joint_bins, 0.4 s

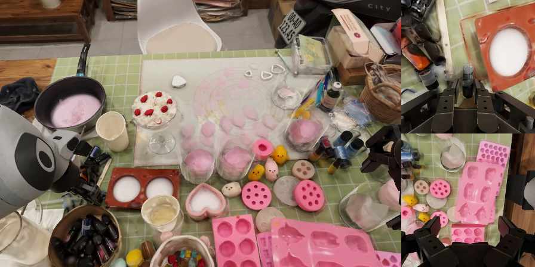R joints 1 -40 1 -154 0 112 45, 322 -296 299, -4 -1 -100, -100 -2 4, 85. L joints 2 19 -4 -139 -29 149 3, 454 257 33, -10 -27 -96, -39 -88 28, 23. Camera 186 0 721, 54 -4 -84, -7 -100 0

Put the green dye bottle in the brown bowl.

128 128 128 128 128 128 128 255 128 129 128 129 128 128 129 1
